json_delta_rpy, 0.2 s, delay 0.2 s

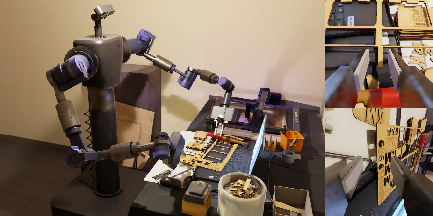R 522 -242 80, 10 71 -69, 11 69 72, 37. L 629 136 69, -7 -64 -77, -99 12 -1, 25. Camera 940 -1676 895, -32 88 -34, 94 34 0

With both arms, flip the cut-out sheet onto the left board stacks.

{"right": {"position": {"x": -0.1, "y": 2.8, "z": 0.2}, "rotation": {"roll": -0.1, "pitch": 0.0, "yaw": 0.0}, "grip": 0.40}, "left": {"grip": 0.29}}
